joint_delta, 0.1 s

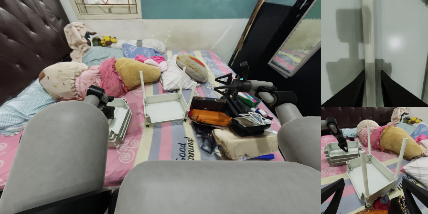R joints 4 45 23 -115 39 20 -74, 533 -226 328, 37 91 -15, 93 -38 -1, 89. L joints -11 39 1 -98 11 86 -30, 499 389 86, 18 -2 -98, -8 -100 1, 24. Torso joints 371. Base. Camera 65 61 644, 69 0 -72, 1 -100 0

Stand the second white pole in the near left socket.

L491500484520500501500499 B500500500
